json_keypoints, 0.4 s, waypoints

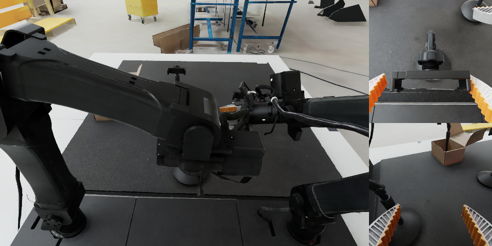R 257 -101 192, 33 87 -36, 93 -36 -2, 73. L 119 -7 200, 71 3 -70, 0 -100 -4, 90. Camera -207 -4 561, 76 2 -65, 2 -100 0
{"right": {"points": [217.5, -205.9, 235.3, 214.1, -84.4, 193.0, 300.6, -118.2, 191.1]}, "left": {"points": [34.4, -10.5, 284.4, 119.5, -61.9, 197.5, 119.3, 48.4, 202.1]}}

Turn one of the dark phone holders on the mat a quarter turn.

{"right": {"points": [217.5, -205.9, 235.3, 214.4, -84.5, 193.0, 300.2, -118.1, 191.0]}, "left": {"points": [37.7, -11.7, 285.3, 122.9, -66.2, 200.3, 122.7, 44.2, 201.0]}}
